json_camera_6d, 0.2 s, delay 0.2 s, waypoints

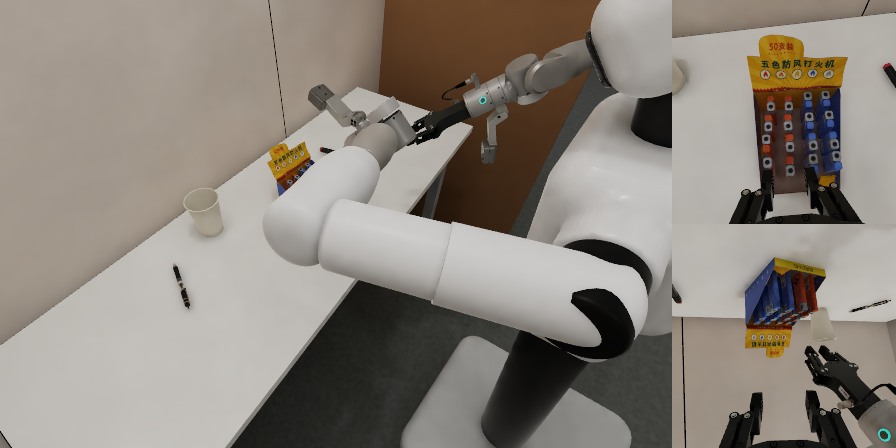R 175 -207 884, -82 32 48, -16 67 -73, 39. L -32 -134 902, -51 18 84, 64 -57 51, 29. Camera 750, -1 -67 -74
{"right": {"position": [0.175, -0.207, 0.884], "rotation": [0.553, 0.673, 0.491, -0.162, 0.665, -0.729], "gripper": 0.039}, "left": {"position": [-0.032, -0.134, 0.902], "rotation": [-0.573, -0.802, -0.172, 0.644, -0.570, 0.511], "gripper": 0.029}}

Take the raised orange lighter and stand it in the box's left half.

{"right": {"position": [0.175, -0.208, 0.884], "rotation": [0.547, 0.675, 0.494, -0.170, 0.668, -0.724], "gripper": 0.040}, "left": {"position": [-0.030, -0.139, 0.894], "rotation": [-0.573, -0.803, -0.167, 0.649, -0.569, 0.505], "gripper": 0.030}}
